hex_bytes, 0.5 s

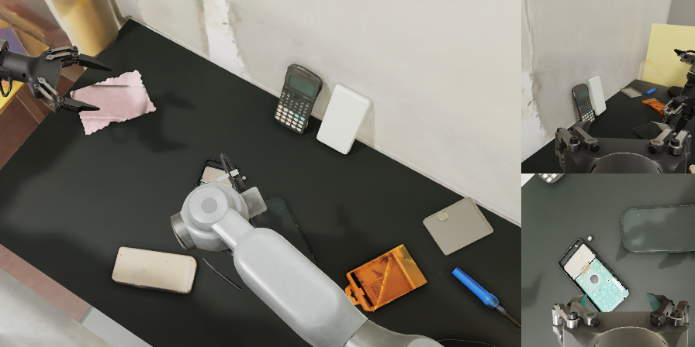R -86 1027 319, -8 95 31, 45 31 -84, 89. L -290 864 515, 95 28 -13, -11 -9 -99, 89. Camera 1117, 0 93 37, 100 0 0

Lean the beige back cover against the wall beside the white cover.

5138AF85E7DF66BA48000800800800800800800002
